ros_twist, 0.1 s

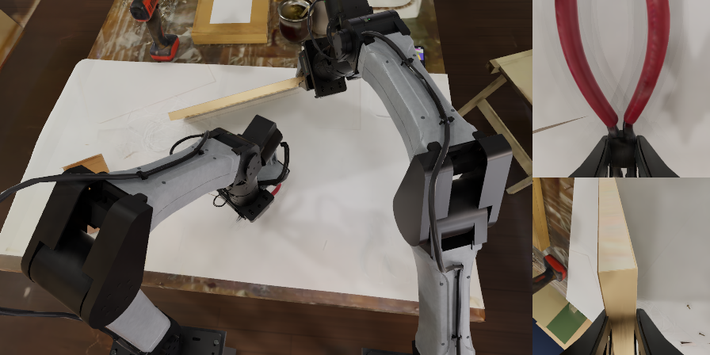R 515 16 179, 38 48 -79, -77 -32 -56, 17. L 282 113 42, 8 3 -100, -60 -80 -7, 17. Camera 5 -3 721, 45 11 -88, 11 -99 -7

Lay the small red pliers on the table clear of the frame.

right_twist: {linear: {x: 0.000, y: 0.000, z: 0.000}, angular: {x: 0.00, y: 0.00, z: 0.00}}
right_gripper: {position: 0.014}
left_twist: {linear: {x: -0.042, y: -0.007, z: -0.033}, angular: {x: 0.00, y: 0.00, z: 0.00}}
left_gripper: {position: 0.011}
